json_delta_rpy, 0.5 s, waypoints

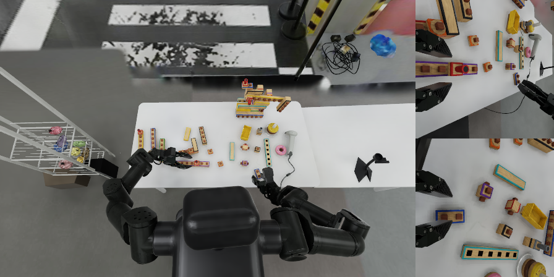R 298 -284 47, 56 13 -81, 23 -97 0, 44. L 393 134 65, -5 -81 -59, -100 5 0, 48. Camera 47 22 1337, 37 0 -93, -2 -100 -1

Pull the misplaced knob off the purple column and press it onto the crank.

{"right": {"position": {"x": 44.8, "y": 165.0, "z": 38.5}, "rotation": {"roll": -2.3, "pitch": 3.6, "yaw": 34.5}, "grip": 0.47}, "left": {"position": {"x": -0.1, "y": 0.0, "z": -0.1}, "rotation": {"roll": 0.0, "pitch": -0.1, "yaw": 0.0}, "grip": 0.47}}
